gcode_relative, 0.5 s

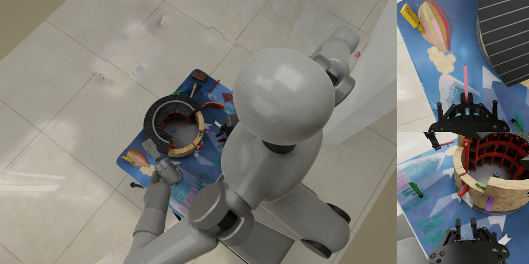R 194 -84 84, 46 68 -57, 83 -56 0, 19. L 283 177 73, 24 -6 -97, -24 -97 0, 5. Camera 14 285 1431, 19 -23 -95, -78 -63 0

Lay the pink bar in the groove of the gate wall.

T1 G91 G1 X0.0 Y0.0 Z0.0 A0.0 B0.0 C0.0 S18.2
T2 G91 G1 X-38.9 Y-34.1 Z20.5 A0.3 B-0.4 C1.2 S0.0
